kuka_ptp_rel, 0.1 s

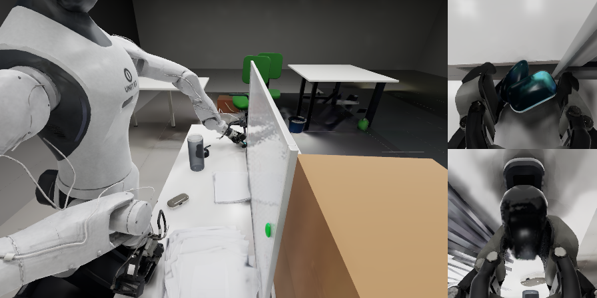R joints -81 -28 36 -124 115 21 -60, 175 -192 23, 2 17 -98, -99 15 0, 33. L joints 19 -50 80 -39 -55 -20 34, 486 593 27, 79 8 -60, 2 -99 -10, 62. Camera 418 -589 646, -4 87 -49, 100 5 0

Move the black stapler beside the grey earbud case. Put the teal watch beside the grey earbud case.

R: GRIP(11.7)
L: GRIP(34.4)
